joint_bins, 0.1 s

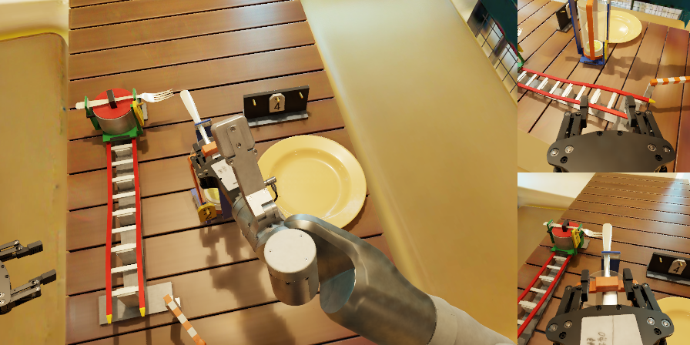R joints 26 5 -53 -110 41 40 -54, 497 80 226, 92 28 -28, 30 -96 2, 39. L joints -58 98 82 -91 -72 -16 -66, 360 344 212, 39 -84 -37, -91 -42 0, 43. Camera 113 78 809, 49 -9 -87, -18 -98 0

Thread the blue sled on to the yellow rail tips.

131 130 126 130 131 125 127 142 128 128 128 128 128 128 128 158
